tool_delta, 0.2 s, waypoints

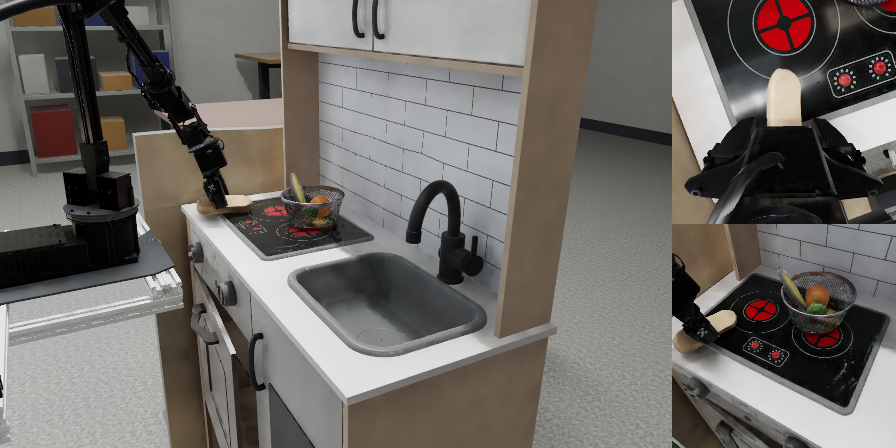R -207 305 969, 34 94 3, 15 -2 -99, 50. Camera 341, 0 35 94, 100 0 0

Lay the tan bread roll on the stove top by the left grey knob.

R501501468500501500506
